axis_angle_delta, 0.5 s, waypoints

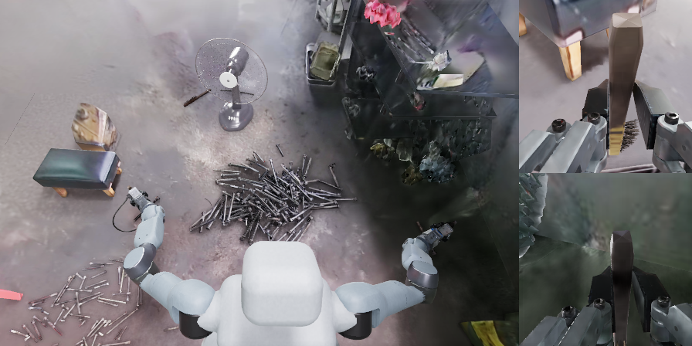R 440 -904 241, 48 -85 -23, -87 -49 0, 15. L 634 732 226, 64 64 -42, 71 -70 1, 18. Camera -87 37 1600, 52 1 -85, 0 -100 -1

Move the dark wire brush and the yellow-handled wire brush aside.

right position: -0.1 -0.1 -1.3; rotation: -0.31 0.14 -0.94 0.3; gripper: 0.0
left position: -0.1 0.1 -1.4; rotation: 0.70 -0.12 0.71 0.1; gripper: 0.0
